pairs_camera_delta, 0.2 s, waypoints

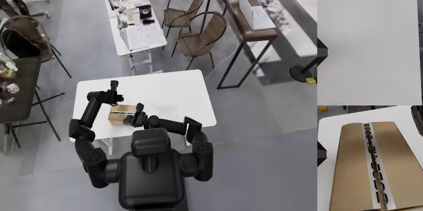R -253 125 1240, -66 18 73, 71 47 53, 0. L -291 -50 1337, 20 4 98, 98 2 -20, 0. Camera 1286, -2 -47 -88

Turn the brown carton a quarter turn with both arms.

R: position x=-4 y=+21 z=+18 rotation rx=-0.6 ry=+0.2 rz=-0.3 | L: position x=-1 y=+9 z=+26 rotation rx=-1.2 ry=+1.5 rz=-1.4
